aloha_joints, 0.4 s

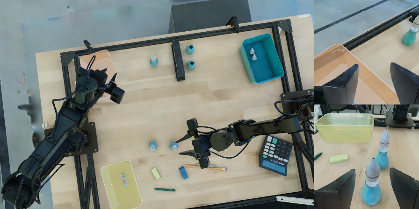R joints 11 117 53 43 2 0, -86 59 88, -13 92 -38, 99 14 1, 41. L joints 55 53 20 -4 1 2, 232 285 120, 64 -48 -60, -61 -79 -1, 37. Camera 34 131 1009, 6 -1 -100, -15 -99 0
[0.959, 0.923, 0.347, -0.073, 0.013, 0.027, 0.47, 0.200, 2.046, 0.926, 0.747, 0.027, -0.003, 0.51]

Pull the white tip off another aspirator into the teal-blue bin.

[0.928, 0.902, 0.273, 0.122, 0.014, 0.030, 0.53, 0.199, 2.076, 0.973, 0.730, 0.026, -0.003, 0.46]
